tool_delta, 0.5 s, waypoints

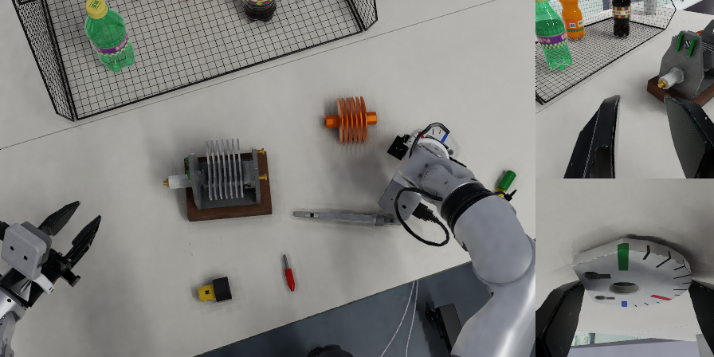R 244 901 336, 27 87 41, -84 0 55, 71. L -238 791 211, 54 20 82, 84 1 -55, 31. Camera 917, 0 95 31, 100 0 0

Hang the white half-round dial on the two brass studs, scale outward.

R517574410450526493459 L500500500500500500499
